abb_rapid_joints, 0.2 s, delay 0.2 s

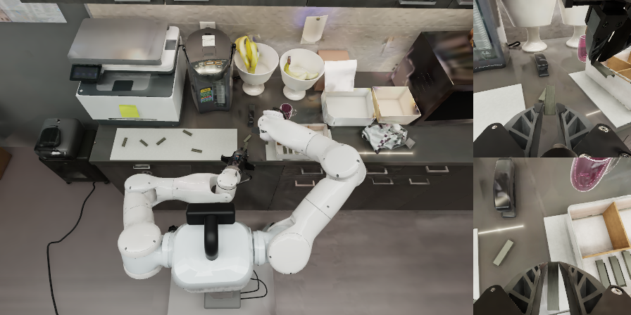R joints 33 -50 -45 -96 162 20 -50, 538 -224 92, 43 -9 -90, -18 -98 1, 11. L joints 31 -71 0 -109 -79 8 71, 468 -110 77, 86 -32 -39, -35 -94 -1, 13. Camera -158 -44 1167, 48 -3 -88, -3 -100 2
T_ROB_R: MoveAbsJ [32.7,-49.9,-45.4,-95.8,162.1,20.2,-50.3], vmax, fine, tool0;
T_ROB_R: g_MoveTo 11.2;
T_ROB_L: MoveAbsJ [31.0,-70.7,0.1,-108.7,-79.0,8.1,70.8], vmax, fine, tool0;
T_ROB_L: g_MoveTo 13.4;

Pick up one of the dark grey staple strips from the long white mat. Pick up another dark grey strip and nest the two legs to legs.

T_ROB_R: MoveAbsJ [31.6,-44.8,-42.8,-96.9,163.1,16.4,-56.5], vmax, fine, tool0;
T_ROB_R: g_MoveTo 7.0;
T_ROB_L: MoveAbsJ [30.6,-80.0,0.2,-100.8,-78.8,8.3,69.4], vmax, fine, tool0;
T_ROB_L: g_MoveTo 7.7;
